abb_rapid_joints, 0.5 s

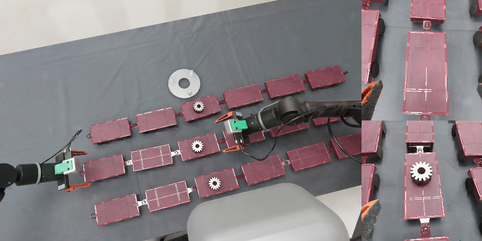R joints 21 125 -53 -4 -35 -23, 353 -107 142, 5 77 -64, 100 -6 0, 98. L joints -23 107 -82 -34 61 82, 368 378 121, -2 -64 -77, -100 2 1, 98. Camera 214 82 923, 28 -8 -96, -26 -97 0
T_ROB_R: MoveAbsJ [21.1,125.2,-53.1,-3.6,-35.3,-22.7], vmax, fine, tool0;
T_ROB_R: g_MoveTo 97.9;
T_ROB_L: MoveAbsJ [-23.2,107.2,-82.3,-33.7,61.0,82.3], vmax, fine, tool0;
T_ROB_L: g_MoveTo 97.6;

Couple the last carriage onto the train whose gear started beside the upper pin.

Stop;
